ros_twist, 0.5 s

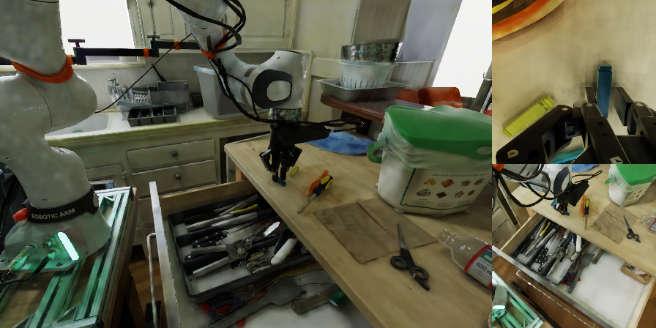R 546 44 17, 0 0 -100, -98 -19 0, 26. Camera 272 -544 379, 25 86 -45, 96 -27 2

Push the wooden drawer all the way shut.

twist: {linear: {x: -0.106, y: -0.095, z: 0.080}, angular: {x: 0.00, y: -0.01, z: -0.51}}
gripper: {position: 0.025}
